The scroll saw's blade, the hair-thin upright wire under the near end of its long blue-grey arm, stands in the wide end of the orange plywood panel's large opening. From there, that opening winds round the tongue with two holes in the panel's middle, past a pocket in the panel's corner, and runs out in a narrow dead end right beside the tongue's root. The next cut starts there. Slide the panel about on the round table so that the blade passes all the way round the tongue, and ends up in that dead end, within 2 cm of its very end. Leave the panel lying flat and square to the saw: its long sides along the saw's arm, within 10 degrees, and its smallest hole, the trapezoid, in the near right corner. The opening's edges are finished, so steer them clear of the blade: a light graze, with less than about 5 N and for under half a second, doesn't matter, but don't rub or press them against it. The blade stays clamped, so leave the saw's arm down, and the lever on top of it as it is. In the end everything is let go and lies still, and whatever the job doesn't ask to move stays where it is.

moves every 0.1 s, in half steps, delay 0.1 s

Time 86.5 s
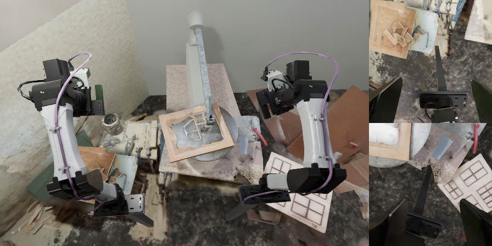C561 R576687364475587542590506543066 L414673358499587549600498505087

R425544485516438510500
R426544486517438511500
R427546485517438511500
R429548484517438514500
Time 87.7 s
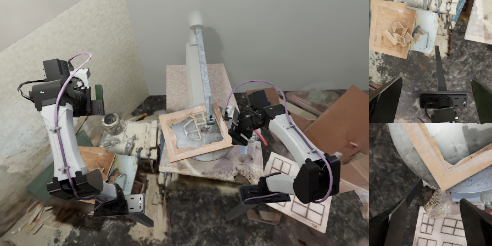C561 R549720354441580510525507596066 L414673358499587549600498505087

R447560490509446516500
R455546493507454515500
R462536492506460513500
R468530490506464513500
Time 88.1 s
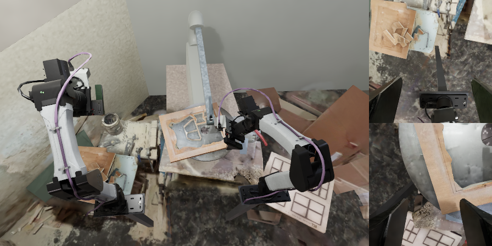C561 R543730353438578497502505600066 L414673358499587549600498505087

R474528488502468512500
R477524485501470510500
R480518485499476508500
R482514484498478510500
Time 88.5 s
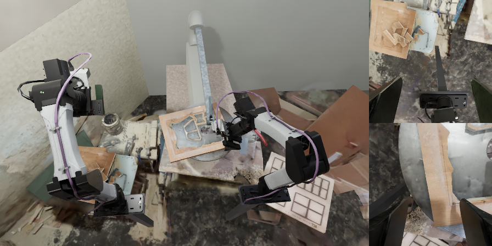C561 R541735354437577491488502599066 L414673358499587549600498505087

R484514484496480508500
R486518483495480509500
R486518483495480509500
R487510485496484508500
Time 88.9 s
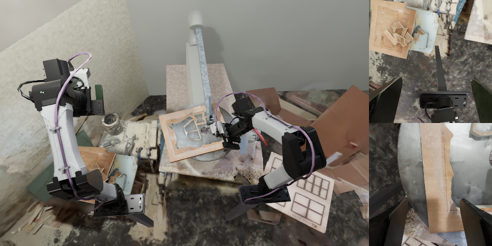C561 R540738354437576488481500598066 L414673358499587549600498505087

R487502485495488507500
R489498483495492507500
R489498483492494506500
R489498483492494506500
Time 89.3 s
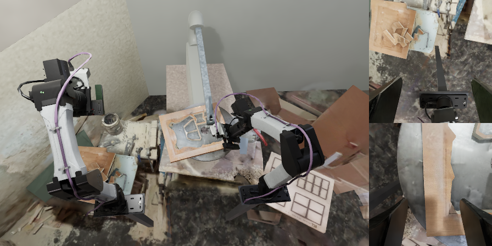C561 R540739354437576486477498597066 L414673358499587549600498505087

R489498483492496506500
R491498484493496504500
R494498487493498504500
R498498488494498502500
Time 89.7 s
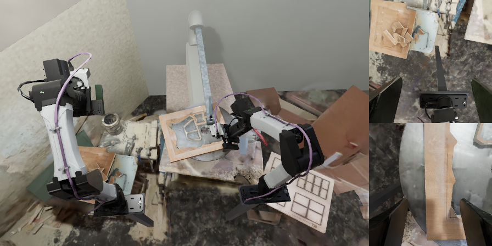C561 R539738353435574484475499597066 L414673358499587549600498505087

R501500492
R503498495
R503498497
hold
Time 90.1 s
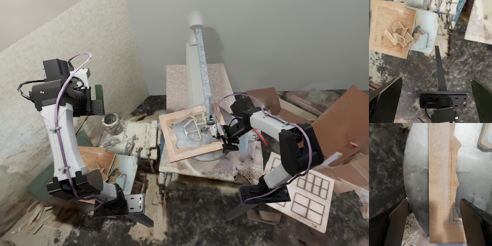C561 R538738352434573482474501597066 L414673358499587549600498505087

hold
R501498504
R501498504
R501498504
R501498504
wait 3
R500500513
R501500523502498499500
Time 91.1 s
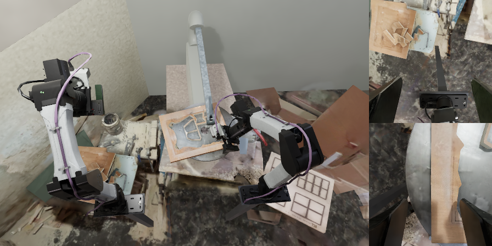C561 R538738352435573481474501597066 L414673358499587549600498505087

R501504526
R504506520
R505510509
R505510503
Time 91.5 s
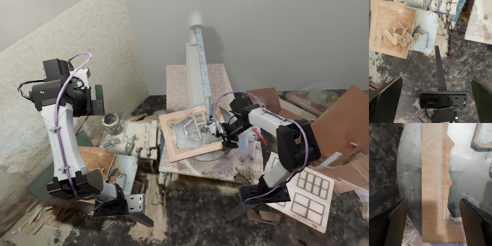C561 R538739355435573481473501596066 L414673358499587549600498505087

R504516502
R504522502
R504524502
R504526502
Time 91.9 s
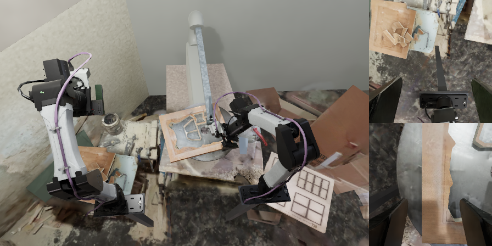C561 R538740355435573480473502596066 L414673358499587549600498505087

R504530502
R506532500
R504534499
R504534502
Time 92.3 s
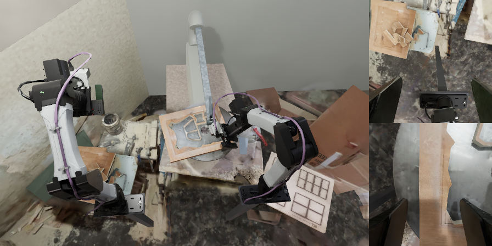C561 R538742355435573480473502596066 L414673358499587549600498505087

R504528502
R504524499
R504518499
R505516496
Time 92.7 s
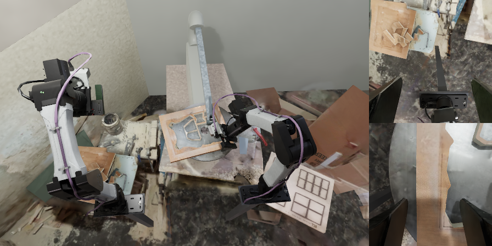C561 R538744356435573481473501596066 L414673358499587549600498505087

R506516495
R506516495
R505514496
R503508500
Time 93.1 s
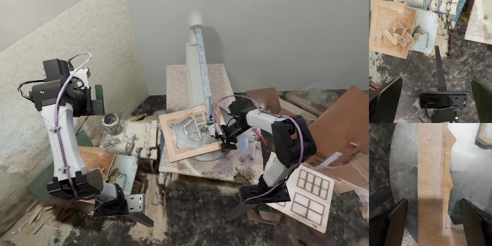C561 R538745355435573481473501596066 L414673358499587549600498505087

R503504503
hold
hold
hold
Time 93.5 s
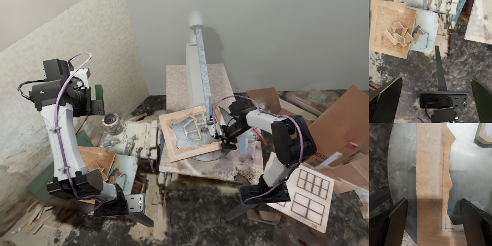C561 R538745356435573481473500596066 L414673358499587549600498505087

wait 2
R502502499500500497460
R502502499500500497460
R500502497499500498475
R502502499500500500488
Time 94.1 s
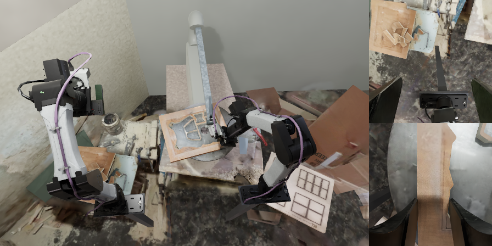C561 R538745356435574481473501596039 L414673358499587549600498505087

R502502499500500500488
R500502497500500500488
R495498504500508500490
R493496511500516500490
R491494511500524500490
R488492510500530500490
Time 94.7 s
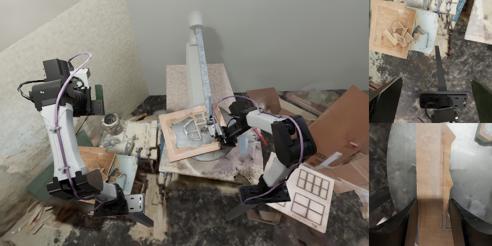C561 R538746356435574483476501597039 L414673358499587549600498505087

R484490509502536499490
R482488510502538499490
R481488508502540499490
R479488510502542499490
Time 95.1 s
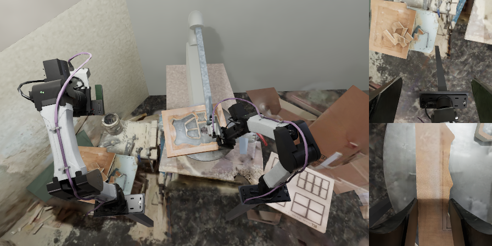C561 R536746355433574491488501599039 L414673358499587549600498505087

R476488509502546499490
R476486509502548499490
R478488511500552500490
R479488512500554500490
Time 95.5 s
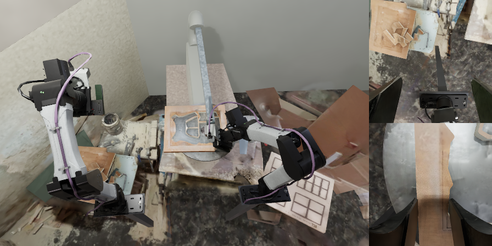C561 R532746354433574502504501600039 L414673358499587549600498505087

R478488514501556502490
R475488513501558502490
R475488513501558502490
R476488515501558502490
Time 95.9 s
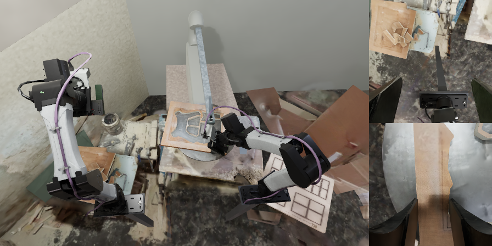C561 R528746352435575514523501597039 L414673358499587549600498505087

R479488518501558502490
R480488520503558503490
R480490520503558503490
R481490521504558505490
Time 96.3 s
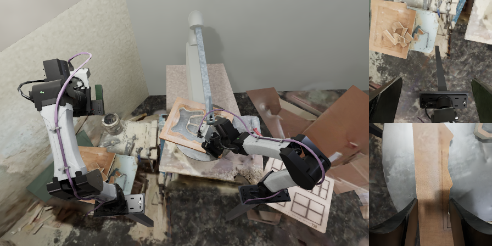C561 R524746351441576526541501591039 L414673358499587549600498505087

R481490524504558505490
R479490528504556505490
R477492532504556505490
R500500500500500500490
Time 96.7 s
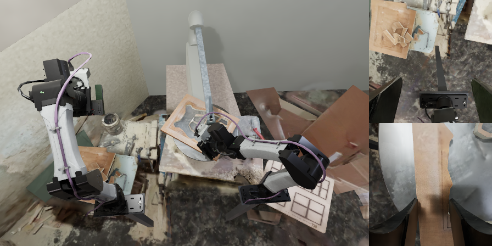C561 R521746351447576537557500582039 L414673358499587549600498505087

R500500500500500500490
R505500496500492500490
R505500496
R502500496
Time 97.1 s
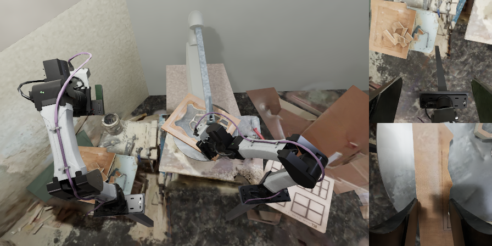C561 R520746352448576539560500580039 L414673358499587549600498505087

R506494498501500502490
R507488499503504503490
R506484500503510503490
R503482503503514503490
R496482508503522503490
R495482512503530503490
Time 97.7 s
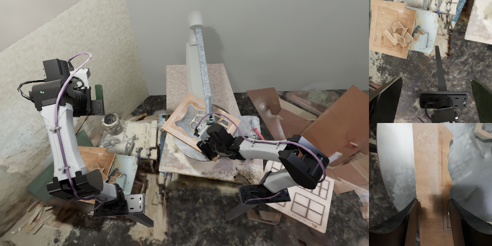C561 R521746351448576539560500580039 L414673358499587549600498505087

R490482516503536503490
R487482522503542503490
R481482527503546503490
R476482531505550503490
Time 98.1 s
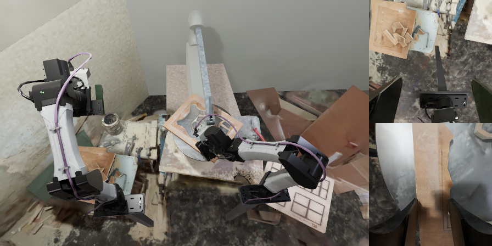C561 R520746350452577543567500574039 L414673358499587549600498505087

R476482533505552503490
R477482535505554503490
R477482538505554503490
R477482538507556502490
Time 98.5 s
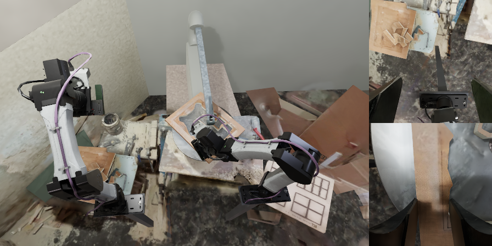C561 R516746352461577550579500561039 L414673358499587549600498505087

R477482541507556502490
R477482541507554502490
R481482542508554501490
R482482541508554501490
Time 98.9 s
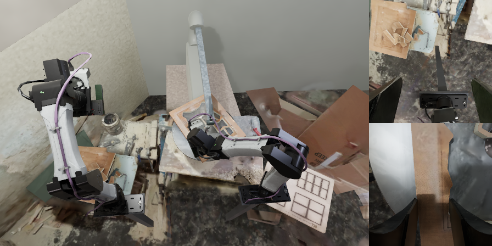C561 R512746355473578556590499545039 L414673358499587549600499505087

R485482541511554501490
R486482543511554501490
R488482542511544501490
R487480537511534501490
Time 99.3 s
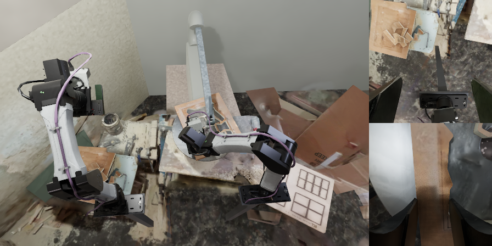C561 R509746358485579560596499526039 L414673358499587549600499505087

R489480533513524503490
R486480533513520503490
R483482533514518501490
R479482534514518504490
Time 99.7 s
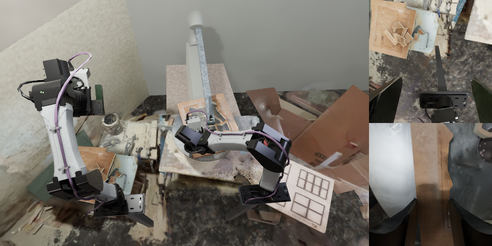C561 R508746360490578561598498519039 L414673358499587549600499505087

R482480531514516504490
R486482527513514503490
R488482526513512503490
R487482524513512503490
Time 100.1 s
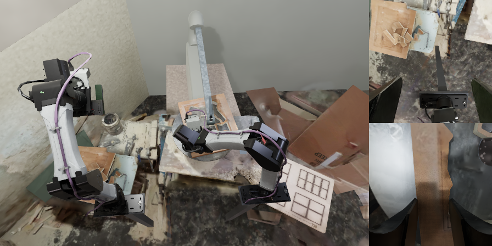C561 R507746361492578562599498516039 L413673358499587549600499505087

R488480523513510503490
R488482523513510503490
R491482521511508504490
R491482518511506504490
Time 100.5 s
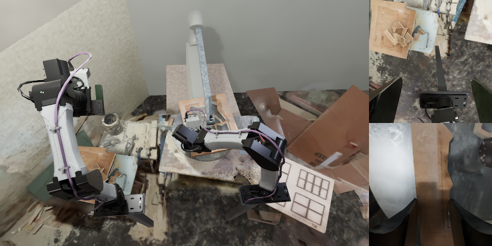C561 R506746362493577563599498514039 L413673358499587549600499505087

R493482514508504504490
R492482512508502504490
R492484509507500502490
R492486506
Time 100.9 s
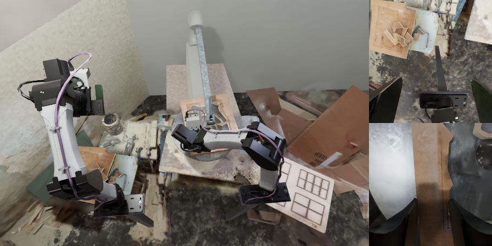C561 R506746364495576565599498511039 L413673358499587549600499505087

R494488505
R494490505
R497492505
R498494504
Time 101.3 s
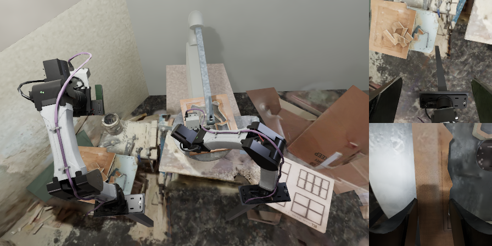C561 R506745364495575566599498510039 L413673358499587549600499505087

R498494501
R498494501
R498496501
R498496501
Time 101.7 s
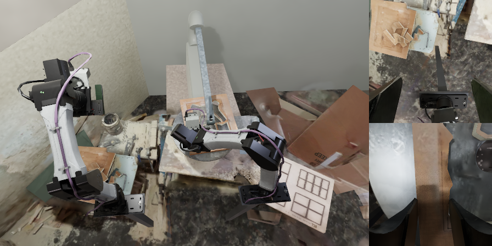C561 R506745364494575566599498511039 L413673358499587549600499505087

R498496501
hold
hold
hold
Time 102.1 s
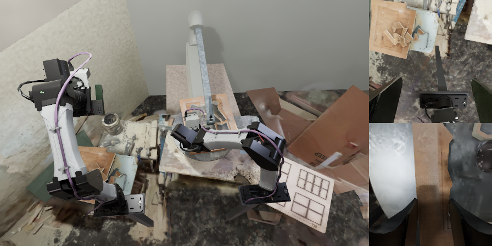C561 R505744364494575566599498511039 L413673358499587549600499505087

hold
R502502499
R503508495499500498490
R505510493
R506512492
R506512492497500497528
R508512494497500497528
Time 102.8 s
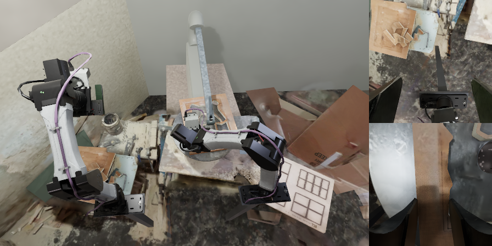C561 R505744365494574567599498512042 L413673358499587549600499505087

R508514491493500498521
R504518483490498501500
R503520482488498502500
R503520482488498502500
